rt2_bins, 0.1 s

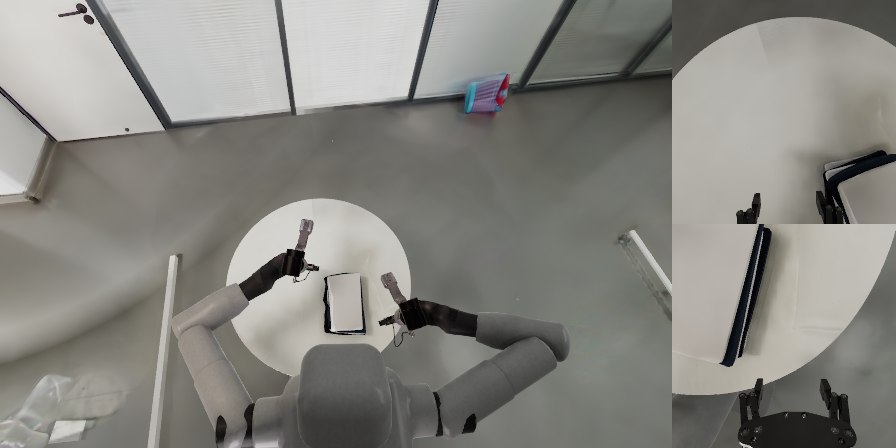R 278 -206 145, 17 4 -98, 26 -97 0, 71. L 492 106 156, 33 -7 -94, -24 -97 0, 71. Camera 42 16 1321, 47 -3 -88, -6 -100 0

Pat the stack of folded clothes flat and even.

1 128 128 128 128 128 128 0 128 128 128 128 128 128 0
